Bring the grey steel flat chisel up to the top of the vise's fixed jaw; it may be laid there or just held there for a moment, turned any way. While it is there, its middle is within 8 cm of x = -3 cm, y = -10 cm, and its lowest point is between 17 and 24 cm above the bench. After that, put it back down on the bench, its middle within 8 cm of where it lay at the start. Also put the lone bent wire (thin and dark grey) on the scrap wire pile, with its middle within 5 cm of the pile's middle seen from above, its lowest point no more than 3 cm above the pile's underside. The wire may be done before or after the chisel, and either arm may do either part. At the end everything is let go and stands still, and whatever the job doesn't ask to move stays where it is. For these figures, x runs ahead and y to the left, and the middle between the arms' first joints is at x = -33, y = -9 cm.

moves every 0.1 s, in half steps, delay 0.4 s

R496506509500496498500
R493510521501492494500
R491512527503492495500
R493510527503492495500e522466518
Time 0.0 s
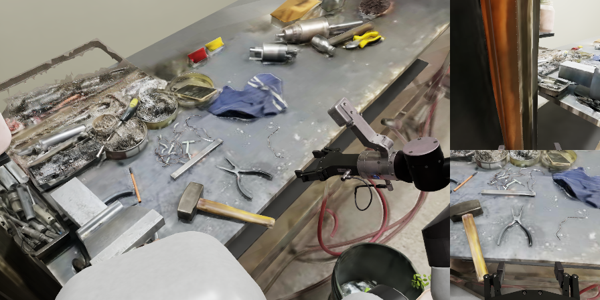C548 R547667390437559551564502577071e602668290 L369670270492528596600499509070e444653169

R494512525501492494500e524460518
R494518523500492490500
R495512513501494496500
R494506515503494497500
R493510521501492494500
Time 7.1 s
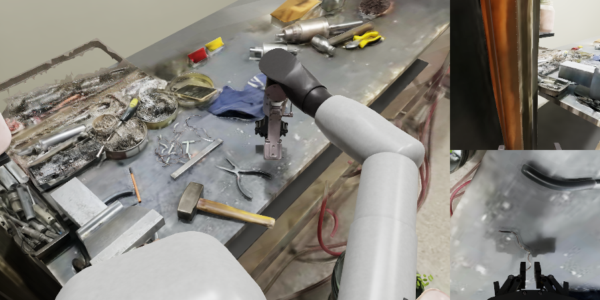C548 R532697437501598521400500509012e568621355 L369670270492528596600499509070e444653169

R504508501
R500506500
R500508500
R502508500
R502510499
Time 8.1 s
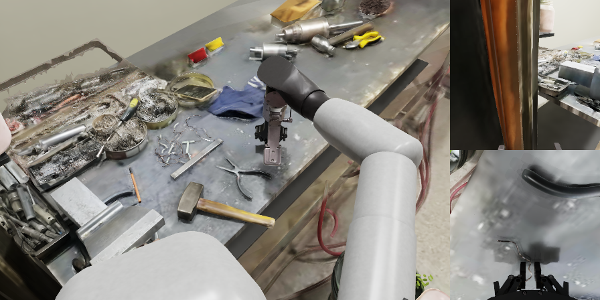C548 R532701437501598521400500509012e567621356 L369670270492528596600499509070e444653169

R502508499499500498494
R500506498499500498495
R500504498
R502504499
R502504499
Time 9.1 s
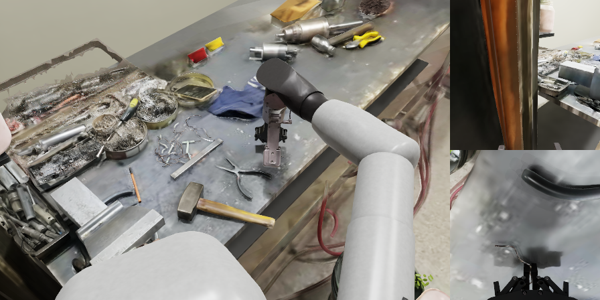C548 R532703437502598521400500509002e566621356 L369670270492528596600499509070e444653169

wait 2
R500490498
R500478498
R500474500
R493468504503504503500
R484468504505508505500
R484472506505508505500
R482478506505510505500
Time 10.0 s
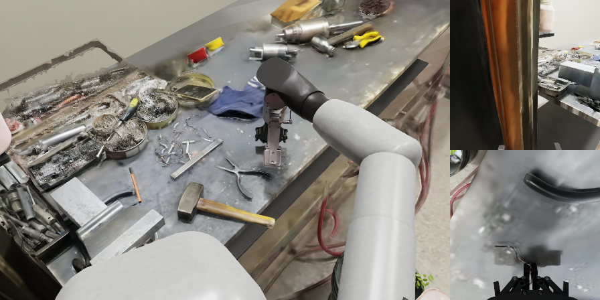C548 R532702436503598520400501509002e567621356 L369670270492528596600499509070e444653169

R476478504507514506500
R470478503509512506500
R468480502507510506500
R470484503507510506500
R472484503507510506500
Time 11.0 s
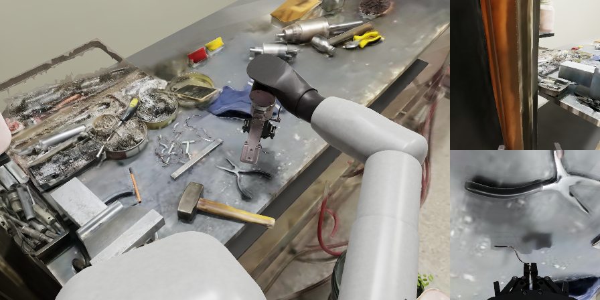C548 R522695436499596528404492526002e568619355 L369670270492528596600499509070e444653169

R467492502503506503500
R467494500503506503500
R473494500503504503500
R475496500503504503500
R471494501503506503500
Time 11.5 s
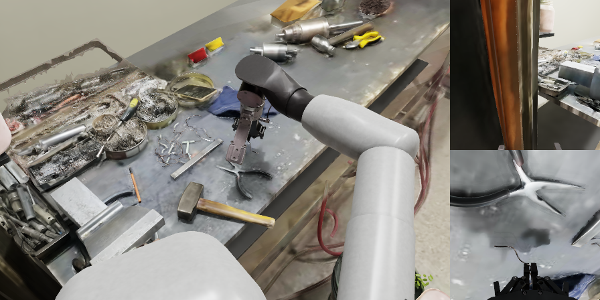C548 R515694437498595530406489531002e565617356 L369670270492528596600499509070e444653169

R465494500503506503500e479486503
R467494500503506503500e479486503
R470490505503504503500
R468490504503506505500
R468492504505506503500
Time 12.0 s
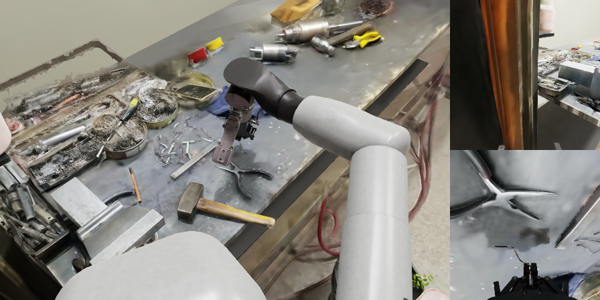C548 R508694436498595532407486535002e562617357 L369670270492528596600499509070e444653169

R471496501503504503500
R471496501503504503500
R469494500503506503500
R467494500503506505500
R468494502503506505500
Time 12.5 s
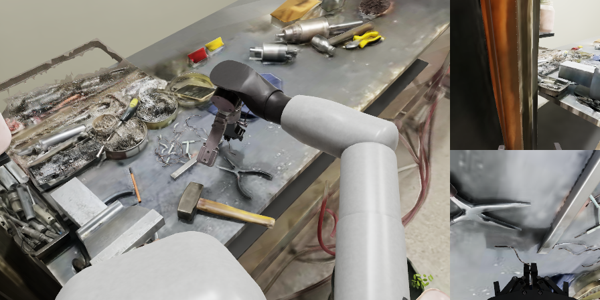C548 R501694436497594534410483539002e557616358 L369670270492528596600499509070e444653169

R470494503503506503500e475490502
R467494502503506503500e473488501
R470490505504506501500
R474490506503506503500
R472492503503506503500
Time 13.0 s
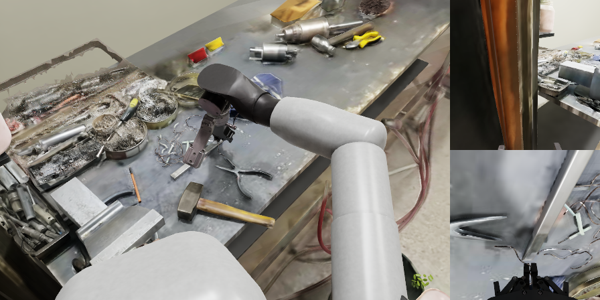C548 R494694436497593536412480543003e553617358 L369670270492528596600499509070e444653169

R471494501503506503500
R467494500503506505500
R469494500503506505500
R468494502503506503500
R467494502503506503500
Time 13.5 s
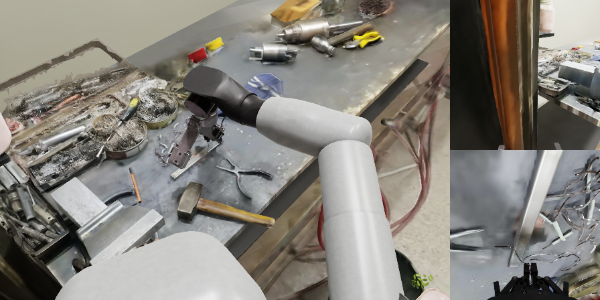C548 R487694436497592539415478547002e547616359 L369670270492528596600499509070e444653169

R467494500503506503500
R473494500503506503500
R473496501503506505500
R471496501503506505500
R469496500503506503500e470496497
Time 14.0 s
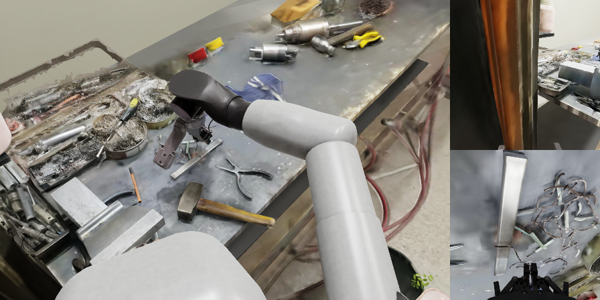C548 R479694436497591541418474550002e541617359 L369670270492528596600499509070e444653169

R469496500503506503500e470494497
R476492504503504503500
R478490505503504503500
R480492505503506503500
R479494501
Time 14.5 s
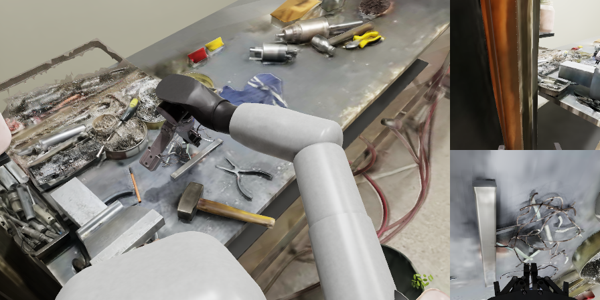C548 R472695435497590543421471554003e535618358 L369670270492528596600499509070e444653169

R483496502501504502500
R485496502
R489496501
R489496501501504502500
R489498501
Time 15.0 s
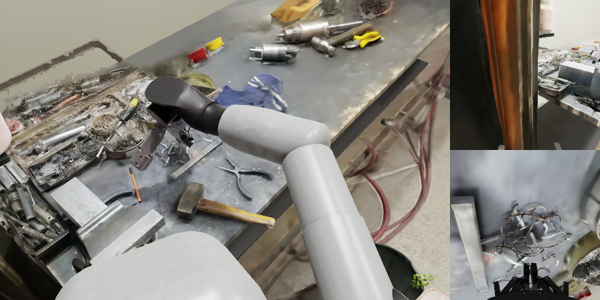C548 R467694436497589545423469556002e531618357 L369670270492528596600499509070e444653169

R489500501
R491500502501504502500
R491500502
R489500501501502502500
R489498501503502503500
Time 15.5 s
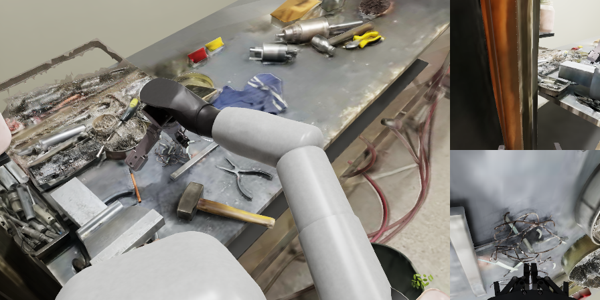C548 R465695436497589545425468558002e528619357 L369670270492528596600499509070e444653169

R491498502
R490500500501502502500
R489500501501504502500
R491500502
R491502502501504502500
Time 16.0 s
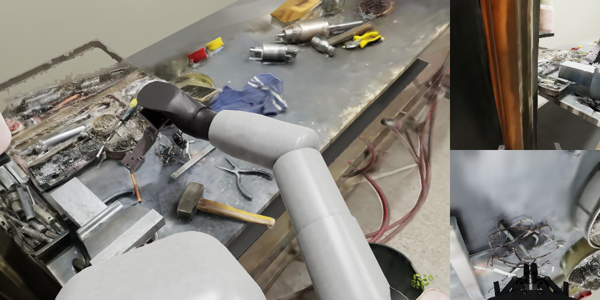C548 R463696436497588547426467559002e526620357 L369670270492528596600499509070e444653169

R494500500
R494498499
R496496499
R496496499
R496496499
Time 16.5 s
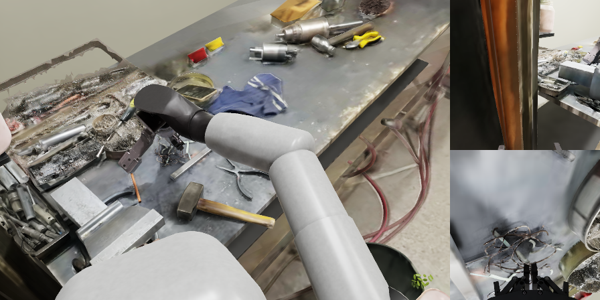C548 R462697436497588548428465560002e525621356 L369670270492528596600499509070e444653169

R496496499
R498496501
hold
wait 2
R500498500500500500514
R500498500500500500513
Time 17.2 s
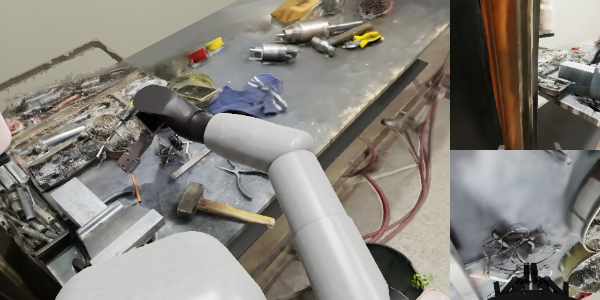C548 R461697436497588548428465560002e524622356 L369670270492528596600499509070e444653169

R500498500500500500509
R500500500
hold
hold
hold
R502488500
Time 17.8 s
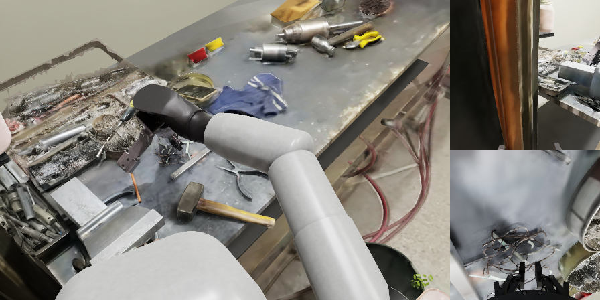C548 R461697436497588548428465560014e524621356 L369670270492528596600499509070e444653169

R504476499
R506468500498500500500
R506470500
R512480495494500499500
R521490489488500497500
R528494488488500497500
R529494491490502500500
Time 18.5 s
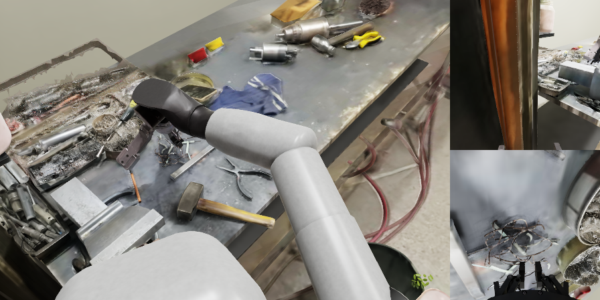C548 R462693435497588547428466561014e526619356 L369670270492528596600499509070e444653169

R528494488488502499500
R523494489488500497500
R522494493490500498521
R522496493492502500521
R520496493492502500514e504482499
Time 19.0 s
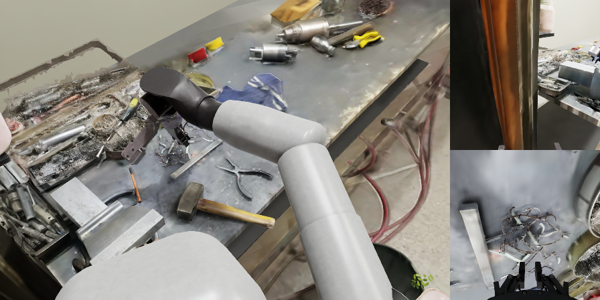C548 R467691432499593538428473564014e529617357 L369670270492528596600499509070e444653169

R518498492492500498500e500480498
R521494499497500495500
R517498496495500497500
R514500495494500499500
R513500497494502499500
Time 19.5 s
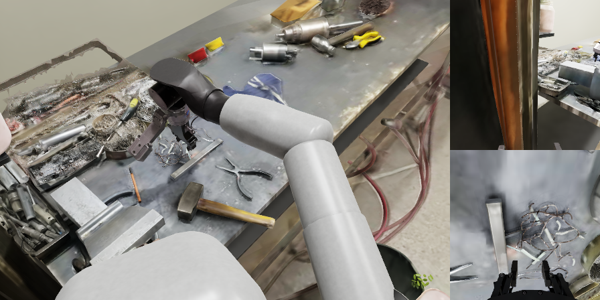C548 R472690428500596528428480566035e531615357 L369670270492528596600499509070e444653169

R513500497
R511500499496500499500e499484498
R509500496e497482497
R511494505
R506498500498500500500
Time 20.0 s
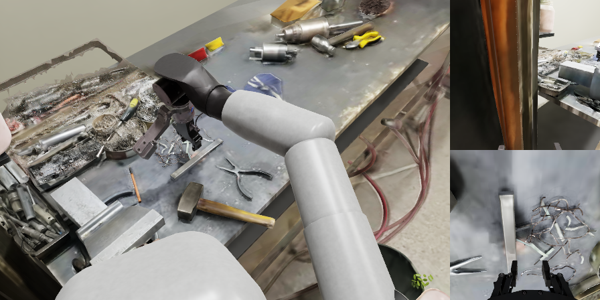C548 R476690427502597524427485567035e531613357 L369670270492528596600499509070e444653169

R509500498
R511500499496502499500
R509500496e493490496
R509500498496500499500e493486496
R512498501
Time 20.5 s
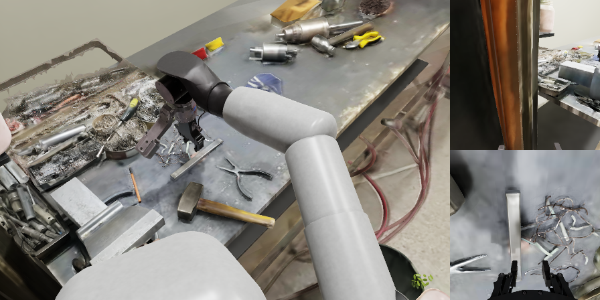C548 R477689426502598521427487567035e531611357 L369670270492528596600499509070e444653169

R510498500499502498500
R509498496496502499500
R509500498
R506500501
hold
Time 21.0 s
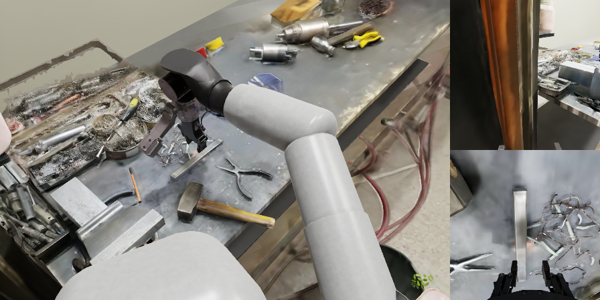C548 R479689425503598518427490568035e531609356 L369670270492528596600499509070e444653169

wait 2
R502510500500500500494
R504518501500500500494
R504524501
R504526499
R504524499
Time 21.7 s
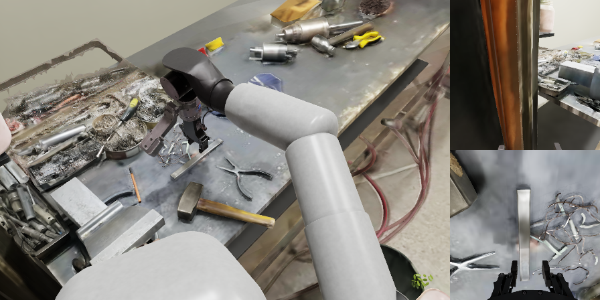C548 R480689425503599516428491568035e531609356 L369670270492528596600499509070e444653169

R504520501
R504516501
R504516501
R504514501
R504514501
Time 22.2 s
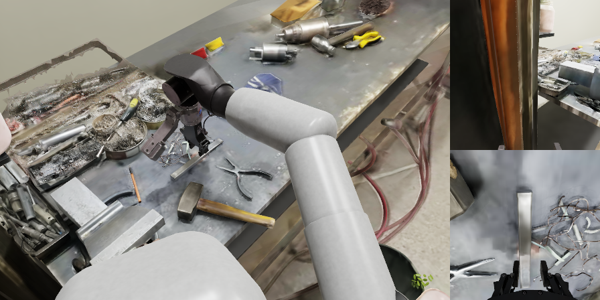C548 R480694425503599516428491568030e531611357 L369670270492528596600499509070e444653169

R502514500
R504514501500498498500
R502514500
R502514500
R502514500
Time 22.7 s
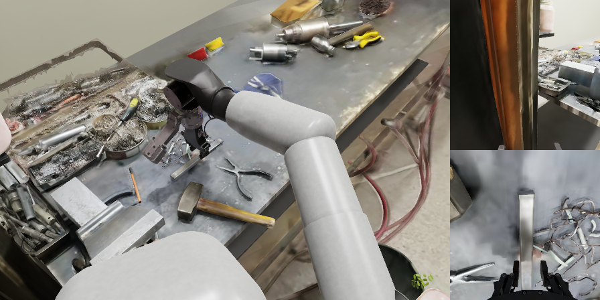C548 R481696425503599516428491568030e531612357 L369670270492528596600499509070e444653169

R504512501
R502512500
R502512500
R502514500
R502510500
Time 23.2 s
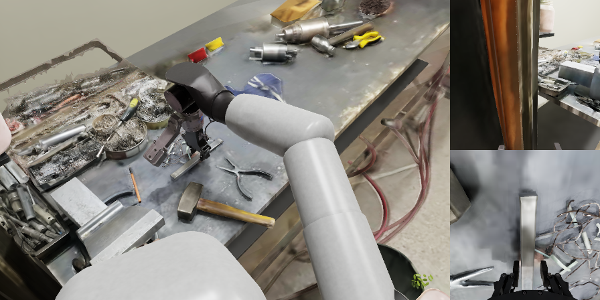C548 R481699425503599516427491568030e531614357 L369670270492528596600499509070e444653169

R502508500500500500492
R502508500500500500492
R502506500500500498472
R502504500500500498476
R502504500500500500480
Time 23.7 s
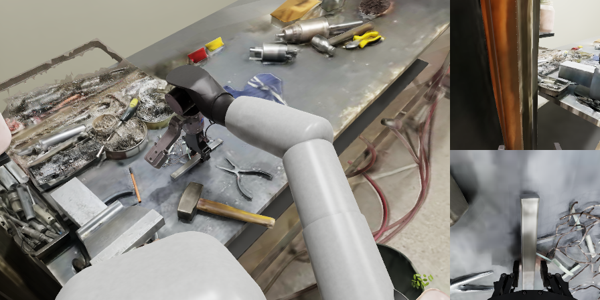C548 R481701425503599516427491568029e531615357 L369670270492528596600499509070e444653169

R502504500500500500480
R502504500500500500480
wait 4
R500490498
R500478498
R500468500
R497460505
R497466505
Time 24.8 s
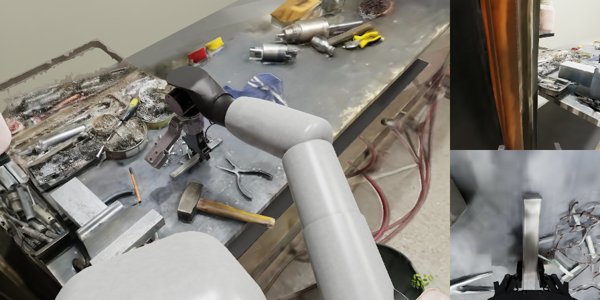C548 R481701425503599516427491568021e531615357 L369670270492528596600499509070e444653169

R495466503
R496462501
R494458500
R493458502
R493458502
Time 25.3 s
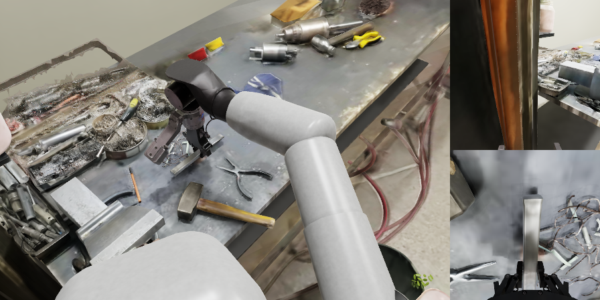C548 R482696425504599516427492568021e531612357 L369670270492528596600499509070e444653169

R495464503
R493462502
R496460501
R493458502
R493458502
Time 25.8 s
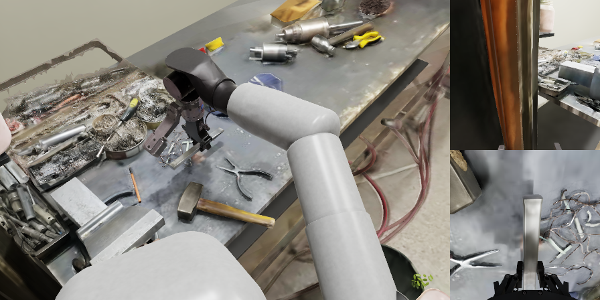C548 R482689425504599516427492568021e532609357 L369670270492528596600499509070e444653169

R495468503
R494480500e493484494
R494488500e493486496
R497488503
R495490503
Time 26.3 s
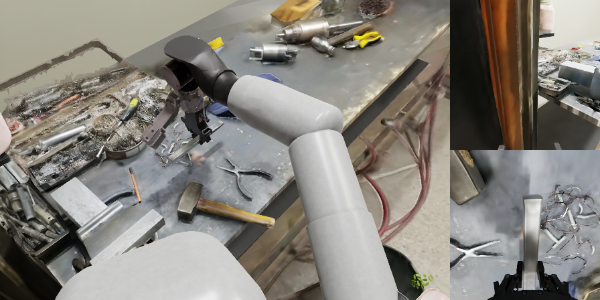C548 R482682425504599516427492568021e532606356 L369670270492528596600499509070e444653169

R495488503
R498492501
R498496500
hold
hold
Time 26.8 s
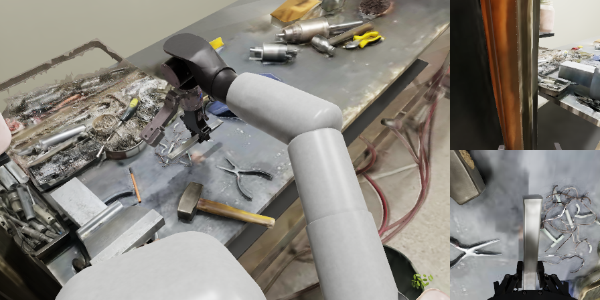C548 R482681425503599516427492568021e531604355 L369670270492528596600499509070e444653169

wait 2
R493494496e498496500
R471482483500500506490e499486496
R443464463501498513490e502470492
R421446445500498516490e505458487
R409430426500498518490e507448481
R403418402501498521490e510436476
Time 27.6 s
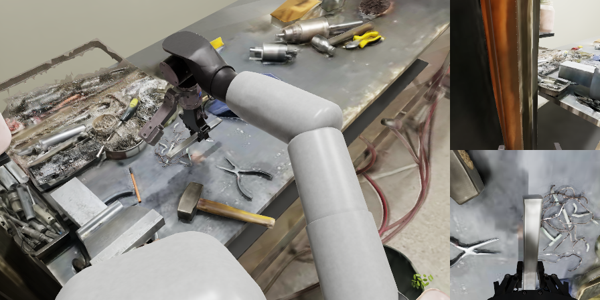C548 R480680424502599516427491568021e532603355 L369670270492528596600499509070e444653169

R406414380501496519490e514428468
R422414365500496515490e516426463
R443420356501498511490e519426457
R465430351505498505490e522428452
R492444352506498500490e526432447
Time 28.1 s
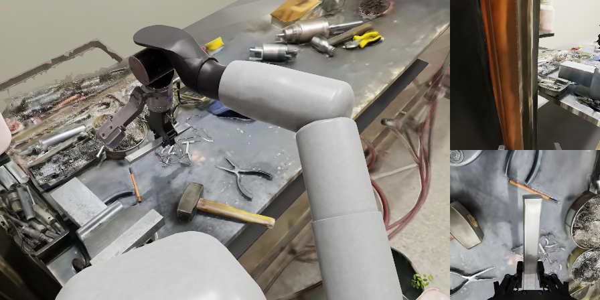C548 R459665405487598516430480568021e533591350 L369670270492528596600499509070e444653169

R513458359507500496490e526436445
R532472374510500492490e528444445
R545484396513500491490e527452449
R552494414511502490490e524460452
R551498436511504490490e520470460
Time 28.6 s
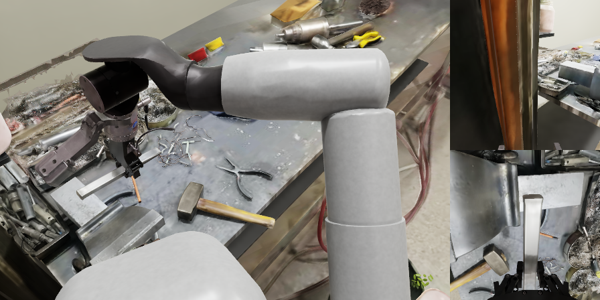C548 R449649368482597517432475569020e538574339 L369670270492528596600499509070e444653169

R541500459510502492490e516478471
R525500475507500496490e509488482
R511500490e504496493
hold
hold
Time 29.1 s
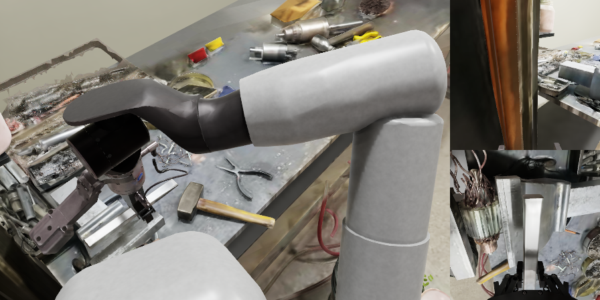C548 R461647345490596526432475568020e544563328 L369670270492528596600499509070e444653169

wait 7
R495498505e497502503
R478498521495498505490e492510515
R458496543492496508490e487520528
R450498570489496510490e482532541
R448504594487496511490e479542552
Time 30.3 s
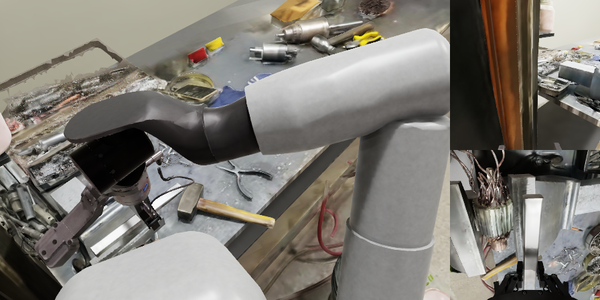C548 R463647343492596528431474568020e545562327 L369670270492528596600499509070e444653169

R457516621487498509490e477552558
R476532645490500506490e477562560
R501550659493500502490e477570560
R531568664495502497490e480576557
R560584663495504488490e481580553
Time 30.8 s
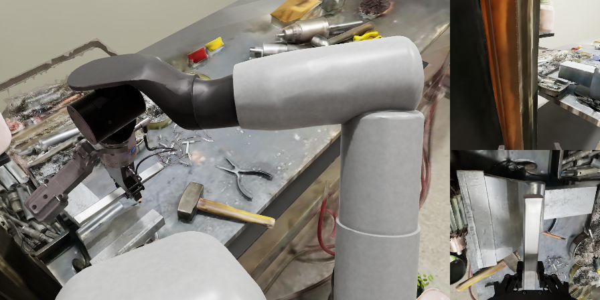C548 R452645360482596521430473566020e541569335 L369670270492528596600499509070e444653169

R584594651496504483490e482580547
R603596633499504479490e486576538
R609590610497504479490e490568531
R603578583497502479490e492560523
R584560558499502481490e496546516
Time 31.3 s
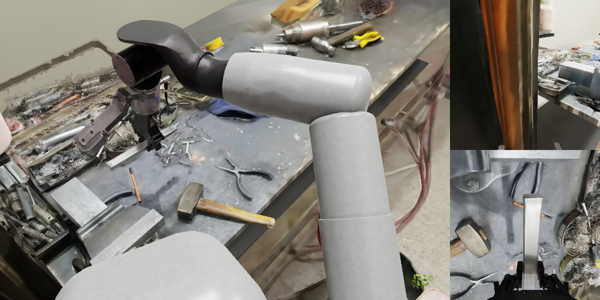C548 R458659400485597517428478566020e536586348 L369670270492528596600499509070e444653169

R552536530499502489490e498528510
R520516509e499510504
R506504501
hold
hold
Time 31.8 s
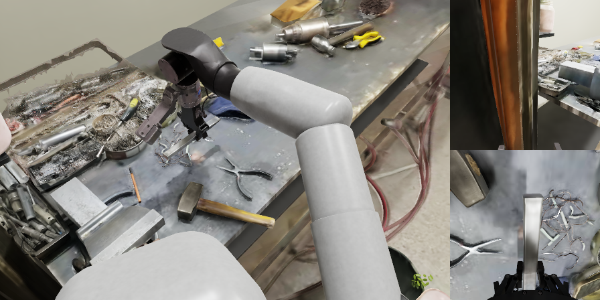C548 R481677423502599517427490568020e534601355 L369670270492528596600499509070e444653169

hold
R500512500
R500524500
R500532498
R500534498
R502530499
R502530499
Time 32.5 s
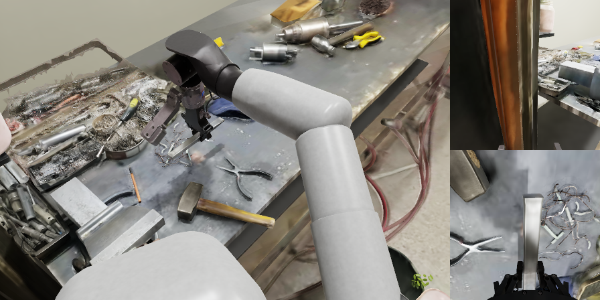C548 R483679424503599517427491568020e534602355 L369670270492528596600499509070e444653169

R502530499
R502530499
R502528499
R502526500
R502522500
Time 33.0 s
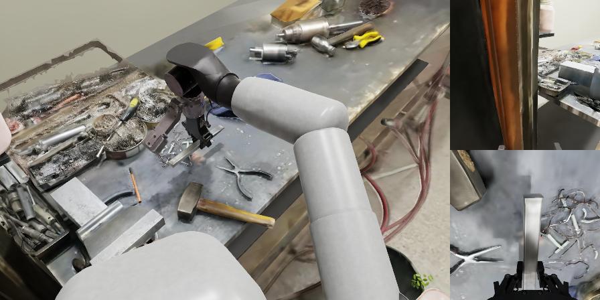C548 R482687424502599516427491568020e534605356 L369670270492528596600499509070e444653169

R502520500
R502518500
R502512500
R500510500
R500510500
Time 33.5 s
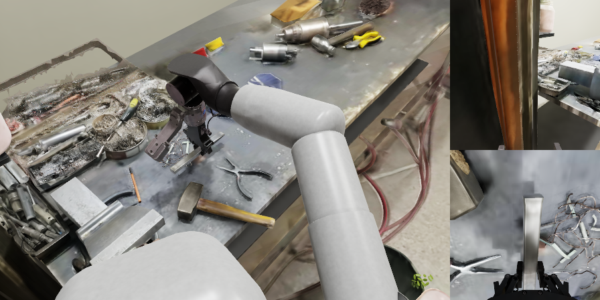C548 R483693424503599516427491568020e534608357 L369670270492528596600499509070e444653169

R500512500
R502512500
R502512500
R502510500
R500510500
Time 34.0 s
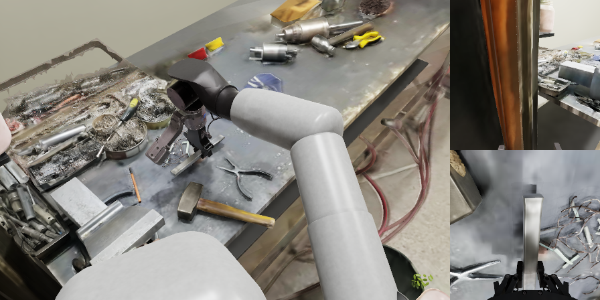C548 R483696424503599516427491568020e533609357 L369670270492528596600499509070e444653169

R500510500
R500510500
R502510500
R501510502
R501510502
